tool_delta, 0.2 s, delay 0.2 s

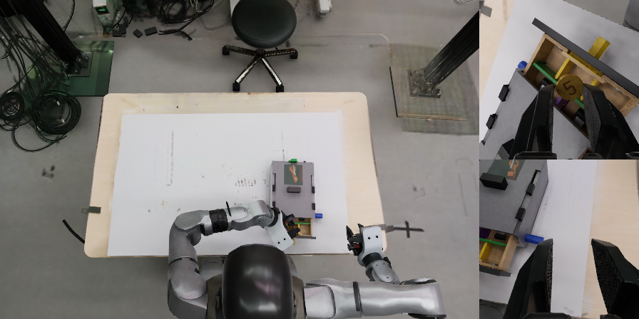R 329 949 106, -13 59 80, 98 -2 17, 29. L 161 1019 113, 61 79 -13, -74 50 -46, 21. Camera 1115, 1 95 31, 100 -1 0

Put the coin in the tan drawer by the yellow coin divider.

R500500500500500500501 L505498506501502502479
